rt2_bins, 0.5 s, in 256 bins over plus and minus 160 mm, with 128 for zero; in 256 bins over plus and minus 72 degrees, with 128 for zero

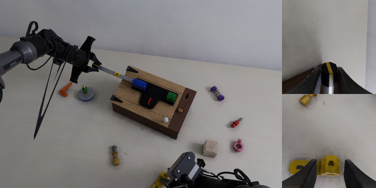R 207 -104 44, 29 66 -70, 85 -50 -12, 33. L 523 209 122, 45 -40 -80, 79 -24 56, 20. Camera 9 -63 697, 59 12 -80, 20 -98 0

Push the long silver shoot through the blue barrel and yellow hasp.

0 130 132 123 128 128 128 255 128 128 128 128 128 128 255
